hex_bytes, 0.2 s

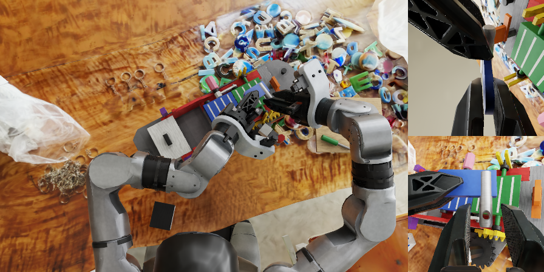R 136 678 234, -69 58 42, 70 41 58, 26. L 100 669 233, 52 37 77, -40 90 -17, 7. Camera 846, 0 97 23, 100 0 0

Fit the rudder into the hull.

8068007F0800800800ABC800800800800800800FFF
